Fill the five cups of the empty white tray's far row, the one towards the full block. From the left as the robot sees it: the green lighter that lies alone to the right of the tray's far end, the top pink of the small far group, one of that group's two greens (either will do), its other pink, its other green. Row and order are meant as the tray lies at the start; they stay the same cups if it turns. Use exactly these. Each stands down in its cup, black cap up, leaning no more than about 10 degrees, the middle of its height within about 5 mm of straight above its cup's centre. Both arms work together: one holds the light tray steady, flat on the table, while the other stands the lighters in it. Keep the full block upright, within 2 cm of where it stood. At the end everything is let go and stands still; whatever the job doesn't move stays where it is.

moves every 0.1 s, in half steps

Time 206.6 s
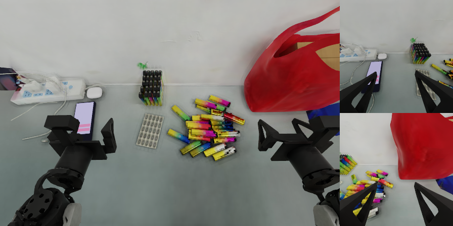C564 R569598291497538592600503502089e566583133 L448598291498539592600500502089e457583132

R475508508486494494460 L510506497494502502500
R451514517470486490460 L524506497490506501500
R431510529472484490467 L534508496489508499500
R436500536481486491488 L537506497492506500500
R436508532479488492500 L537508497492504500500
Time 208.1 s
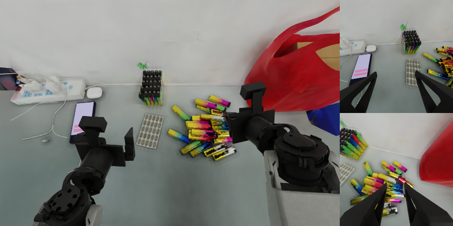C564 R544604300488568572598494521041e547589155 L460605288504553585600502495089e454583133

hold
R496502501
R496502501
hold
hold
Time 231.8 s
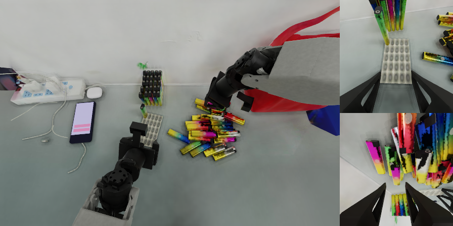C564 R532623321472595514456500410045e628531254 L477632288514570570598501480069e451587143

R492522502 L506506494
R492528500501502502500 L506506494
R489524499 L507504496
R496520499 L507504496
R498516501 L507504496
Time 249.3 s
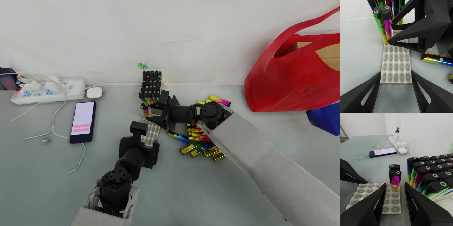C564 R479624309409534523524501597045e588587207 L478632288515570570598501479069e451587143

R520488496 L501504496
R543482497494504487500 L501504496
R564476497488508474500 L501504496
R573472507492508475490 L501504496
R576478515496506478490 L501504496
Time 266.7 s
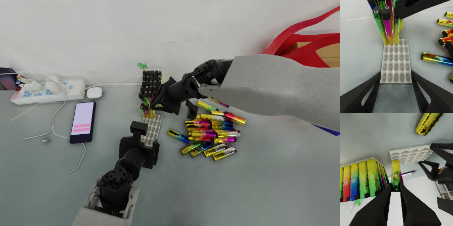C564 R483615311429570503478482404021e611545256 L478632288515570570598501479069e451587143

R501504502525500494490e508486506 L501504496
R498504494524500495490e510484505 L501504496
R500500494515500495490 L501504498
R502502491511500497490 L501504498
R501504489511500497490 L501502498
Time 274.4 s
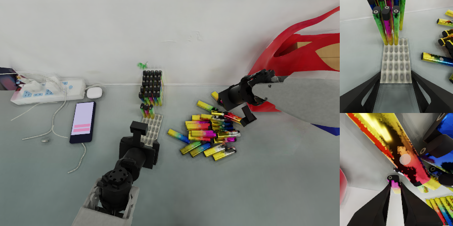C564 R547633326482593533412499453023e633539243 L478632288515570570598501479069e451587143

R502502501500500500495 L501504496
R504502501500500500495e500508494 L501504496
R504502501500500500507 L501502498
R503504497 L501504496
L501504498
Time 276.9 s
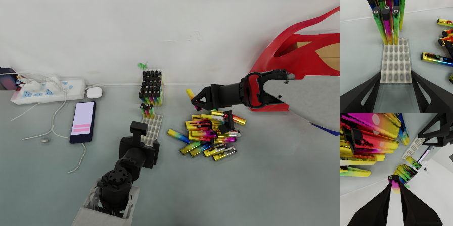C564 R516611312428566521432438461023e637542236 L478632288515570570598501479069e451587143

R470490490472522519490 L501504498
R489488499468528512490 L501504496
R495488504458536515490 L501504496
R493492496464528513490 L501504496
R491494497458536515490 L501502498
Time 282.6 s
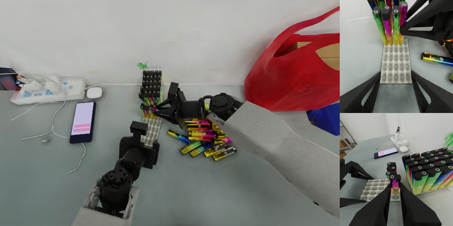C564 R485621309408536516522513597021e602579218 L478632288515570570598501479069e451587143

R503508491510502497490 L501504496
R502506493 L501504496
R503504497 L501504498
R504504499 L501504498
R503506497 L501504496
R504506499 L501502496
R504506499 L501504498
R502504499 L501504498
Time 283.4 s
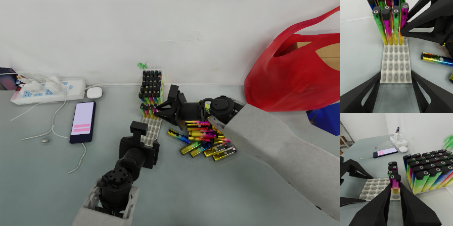C564 R485621309408536517522510597021e603579217 L478632288515570570598501479069e451587143

L501502498
L499504496
L501504498
R500498500500500500527 L501502498
R500498500500500500527 L501504496
R511494497500500500519 L501504496
R522490496 L501502498
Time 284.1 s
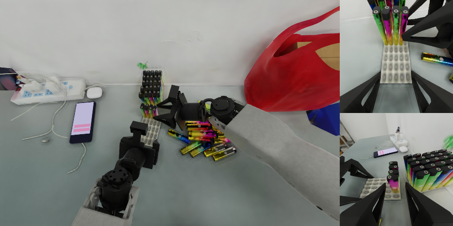C564 R486621308408536517522510597046e604579217 L478632288515570570598501479069e451587143

R544482495497504484500 L501504498
R562478498493510469500 L501504496
R573472507493510469490 L501502498
R577474519496510472490 L501504496
R572480522497510476494 L501504496
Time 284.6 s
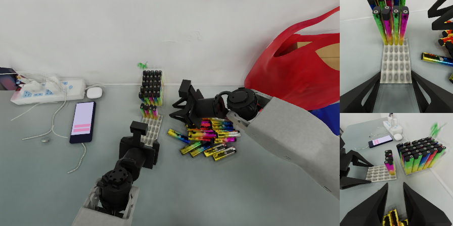C564 R499618308419555520531510595036e615574216 L478632288515570570598501479069e451587143

R571486520495508476500 L501504498
R570490523494508475500 L501504498
R569490527495508476500 L501504496
R567494530497510476500e520480511 L501502496
R566500530497510476500e516482512 L501504498
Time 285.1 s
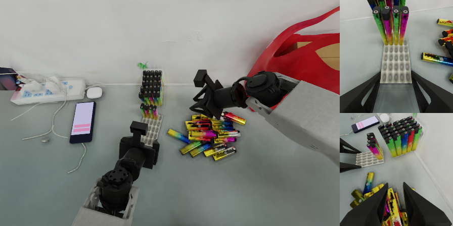C564 R518617314437574523541507591036e622568219 L478632288515570570598501479069e451587143

R558502524496508478500 L501504498
R539500518498504486500 L501504496
R530506516498506486500 L501504496
R527518513497508482500 L501504496
R522520510497506482500 L501504498
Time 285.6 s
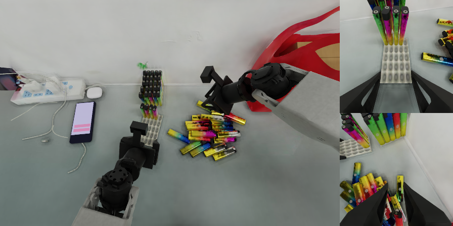C564 R528620318450583524547502588036e624565221 L478632288515570570598501479069e451587143

R516512512498506486500e502486520 L501504498
R510504512499504490500e503486522 L501504496
R505502509 L501504496
R507508508 L501504498
R504514505 L501504498
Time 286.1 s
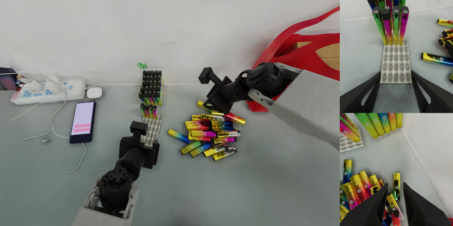C564 R530623319456586525549499587036e624564224 L478632288515570570598501479069e451587143

R499512502 L501502498
R498510501 L501502496
R496504499e505490509 L499504498
R496500499e505490509 L501504498
R498496501 L501502498
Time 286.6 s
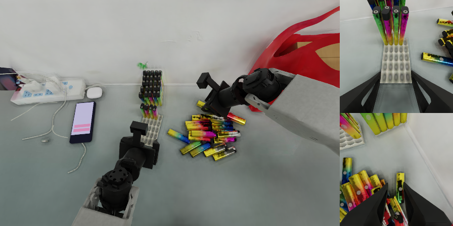C564 R529626317456587523548501588036e624563225 L478632288515570570598501479069e451587143

R503490511 L501504496
R502494508 L501504496
L501502498
L501504498
L501504498
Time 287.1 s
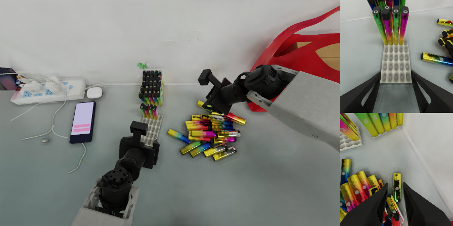C564 R530625319456586525549500587036e625563225 L478632288515570570598501479069e451587143

R503504503500500500477 L501504496
R507510504500498500477 L499504496
R507510504498498501489 L501504496
R504510501 L501504498
R501512502 L501502498
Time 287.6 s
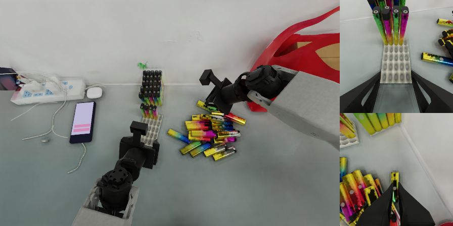C564 R531626320456586525549500587012e625562226 L478632288515570570598501479069e451587143

R498512499e505490509 L501504496
R497512497e507488510 L501504496
R498506501 L501502498
R505502509 L501504498
R504508505 L501504496
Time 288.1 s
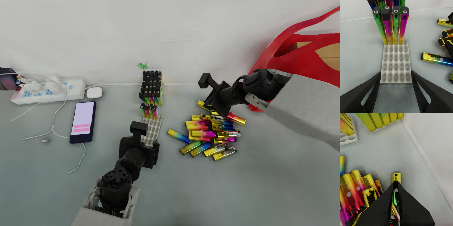C564 R530629320455586523548501588012e625561227 L478632288515570570598501479069e451587143

R502512499 L501502496
R499512498 L501504498
R499514498 L501504496
R500514500e503492510 L501502496
R499516498e503490510 L501502498
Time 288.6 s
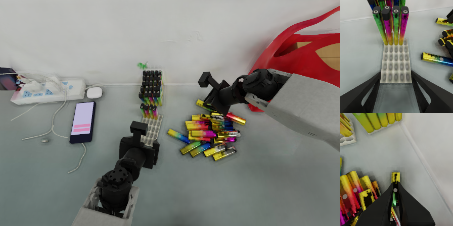C564 R530629321454585525548500588012e625561228 L478632288515570570598501479069e451587143

R500500500500500500500 L501504498
R500500500 L501504496
L501504496
L501504498
R490508503 L501504498
R480512508 L501504496
R460512520 L501504496
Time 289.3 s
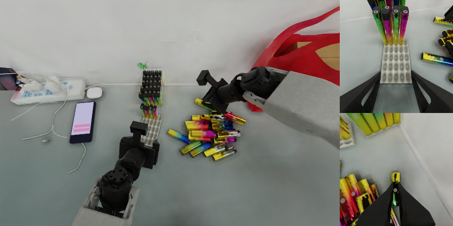C564 R528629324454585525548500587012e623561230 L478632288515570570598501479069e451587143

R441512526 L501502498
R431512527 L501502498
R428512524 L501504496
R428514524 L501504496
R430512525e440502543 L501504498
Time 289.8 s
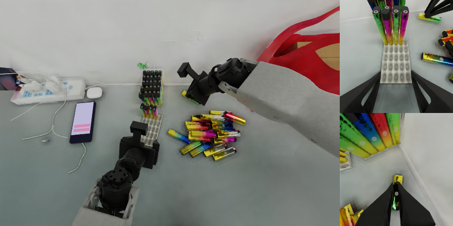C564 R513630332454585526548500588012e611563238 L478632288515570570598501479069e451587143

R449512519e456496534 L501504498
R467510510 L501504496
R484486501503488511500 L499502498
R492462494509478522500 L501504498
R526458488508482520533 L501504496
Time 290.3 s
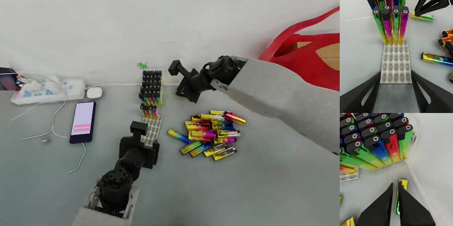C564 R506627332444579523540501592019e609561242 L478632288515570570598501479069e451587143

R548466487508488514533 L501504496
R548474486505492511519 L499504498
R537484483502492508500 L501502498
R523490480502494506500 L501504498
R514490483502494506500 L501504496
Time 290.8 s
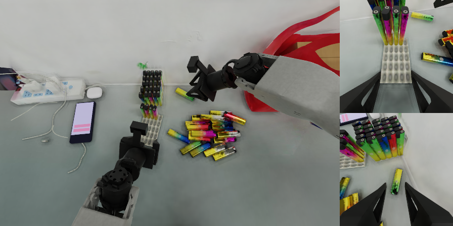C564 R515621330436574523534499594044e619558238 L478632288515570570598501479069e451587143

R510492484502494506500 L501504496
R509496489 L499502498
R506506494 L501504498
R500512494 L501504496
R496516495 L501504498
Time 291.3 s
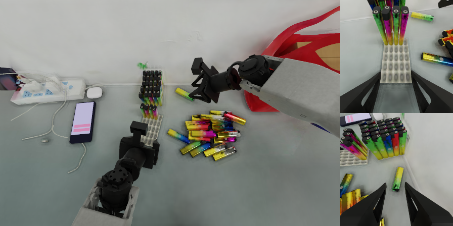C564 R517621329435572523532499595044e622557237 L478632288515570570598501479069e451587143

R497516497 L501504498
R494512495 L501504496
R493504496 L501504496
R494502495 L501504496
R494502495 L501502498
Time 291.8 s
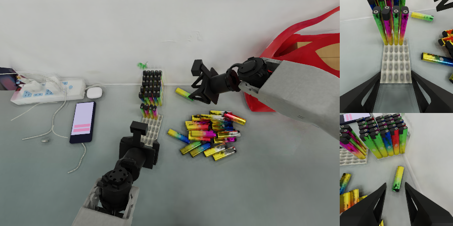C564 R517622329434572523532499595044e621558236 L478632288515570570598501479069e451587143

R497502497 L501502498
R497500497 L501504498
L501504496
L501504496
L499504498
R508514500501514504500 L501504498
R515526502502526508500 L501504496
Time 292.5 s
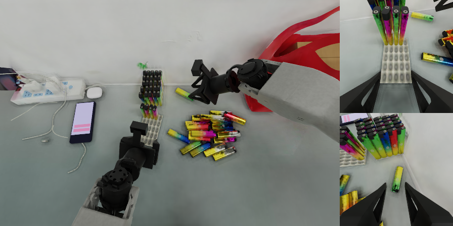C564 R517622330434571525534499594044e621558236 L478632288515570570598501479069e451587143

R514534490500522506500 L501504496
R506534484496508501500 L501502498
R502524493 L501502498
R502512506 L501504496
R502508508 L501504498
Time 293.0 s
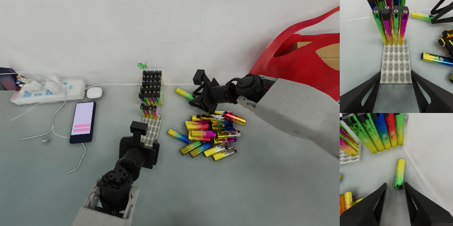C564 R518630327435570530543501590044e621563230 L478632288515570570598501479069e451587143

R499510504 L501504498
R499514504 L501504496
R499514504 L499504496
R499510502 L501504498
R500504500502502499495 L501502498
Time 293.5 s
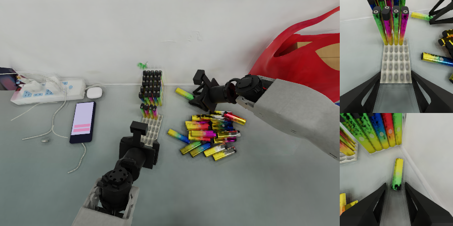C564 R519632329435569531543500590043e619563231 L478632288515570570598501479069e451587143

R500504500502502499495 L501502498
R500504500500500500493 L501504498
R501504502500500500493 L501504496
R501504502499502498493 L501504496
R503504503501502498493 L501504498
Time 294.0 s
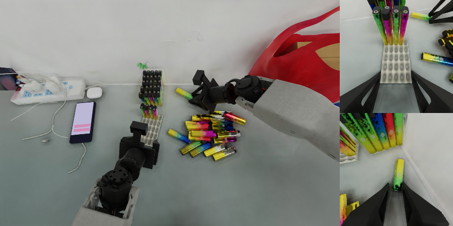C564 R518632328434569531543501590031e619563230 L478632288515570570598501479069e451587143

R503504503501502498493 L501502498
R503504503500500500493 L501504496
R505504503499500498493 L499504498
R505504503499502498493 L499504498
R505504503499502498495 L501502498
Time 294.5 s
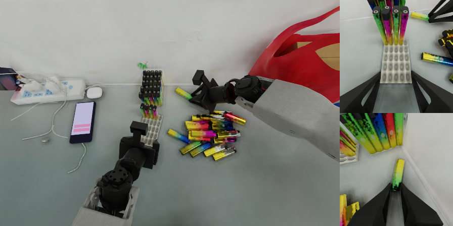C564 R518632328434569531543501590023e619563231 L478632288515570570598501479069e451587143

R505504503501502498495 L501504498
R505504503501502498507 L501504496
R504502501 L501502498
R504502501 L501504498
R504504501 L501504498
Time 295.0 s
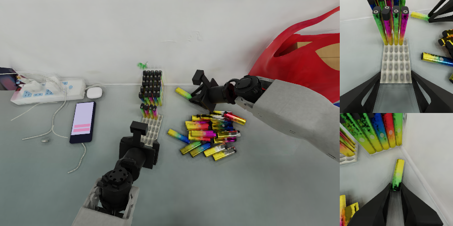C564 R518632329435569532544500590023e620563230 L478632288515570570598501479069e451587143

R504504499 L501504496
R504502501 L501504496
L501504498
L501502498
R504480486500500500490 L501504496
R507458475 L501504498
R503428453504482499490 L501504498
R499404448511468497490 L501504496
R486390454517462495490 L499502498
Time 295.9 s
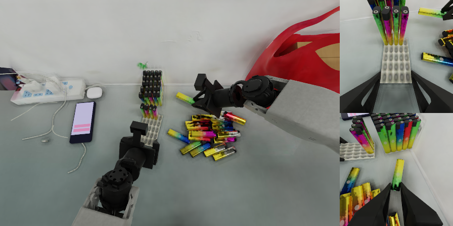C564 R519622318435571527532494595023e627558229 L478632288515570570598501479069e451587143

R477386459518462497490 L499502498
R456396459518460499490 L501504496
R439406456518460499490e503478524 L501504498
R454440472539446492490e502476527 L501504498
R474470485557430487490
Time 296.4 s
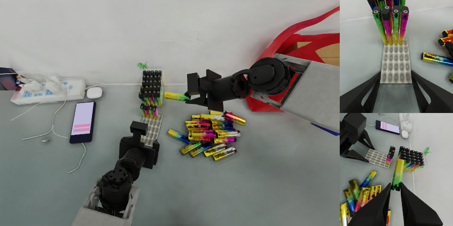C564 R510604309431570519491466594023e632550233 L478632288515570570598501479069e451587143

R494488495564426483490 L501502496
R505482509566430484490 L501504496
R506478513568430484490 L499504498
R502482506566430482490 L501504498
R500486500566428482490e504480513 L501502498
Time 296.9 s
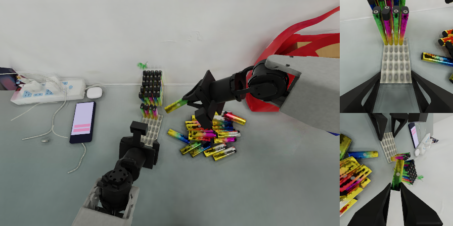C564 R510604309431571517441432543023e634542239 L478632288515570570598501479069e451587143

R500488500566428482490e503484510 L501504496
R501490502562434483490 L501504496
R503496497540456486490 L501502498
R503490503540458486490 L501504498
R501488504531466491490 L501504496
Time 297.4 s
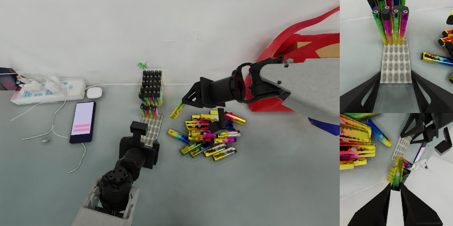C564 R510604309432571517427436476023e635539241 L478632288515570570598501479069e451587143

R504488505536462489490 L501504496
R502492501531468491490 L501504498
R504496501542456485490 L501502498
R503492503557440483490 L501502498
R504490507571428480490 L499504496
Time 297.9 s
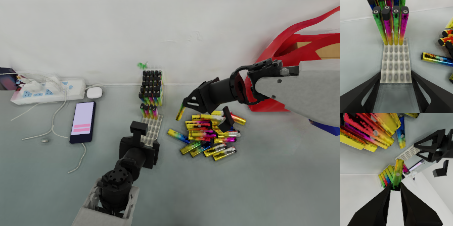C564 R510605309432572516443462427023e635534245 L478632288515570570598501479069e451587143

R473480502554442486490 L501504496
R444472494537454491490 L501504498
R426466491520470498490e460526520 L501502498
R430488498513478502490e457542511 L501504496
R451526496508482500490e459540510 L501504496
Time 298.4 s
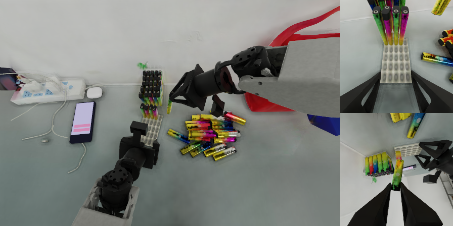C564 R499600309430571513469487406023e629534251 L478632288515570570598501479069e451587143

R467552489503486497490 L501504498
R470530497506488498490 L501502498
R473510506506490500490 L501504496
R479496515507496502490 L501504498
R487500512 L501504498
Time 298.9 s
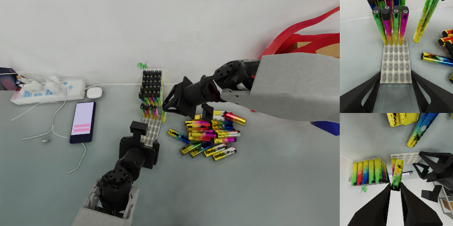C564 R494609307430571508478490403023e623538253 L478632288515570570598501479069e451587143

R490506507 L501504496
R490508507 L501504496
R491510505 L501504498
R491510505 L501502498
R492506507 L501502498
